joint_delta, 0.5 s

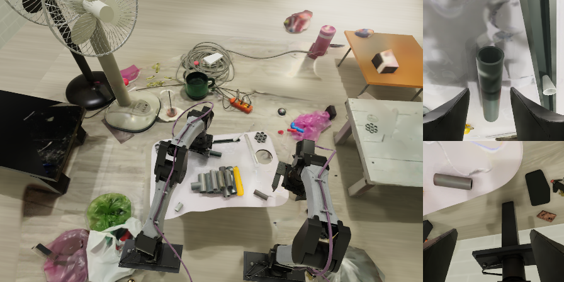R joints -7 84 69 -66 0 10, 246 -256 128, 15 -1 -99, -30 -95 -3, 86. L joints -15 143 126 -72 0 -97, 463 68 19, 1 0 -100, 99 -14 1, 48. Camera -110 21 985, 55 3 -84, 9 -100 2

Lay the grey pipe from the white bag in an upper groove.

R500500500500500500501 L498500503500500502495
